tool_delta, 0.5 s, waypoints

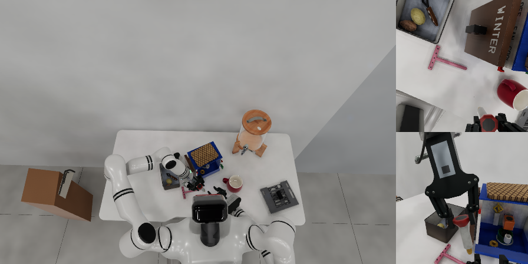R 77 1239 356, -53 51 68, 79 0 62, 33. L 8 1193 367, 41 91 -7, 76 -30 57, 30. Camera 1396, 0 87 50, 100 0 0

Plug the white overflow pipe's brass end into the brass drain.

R502502500499500500501 L502526531523509494470
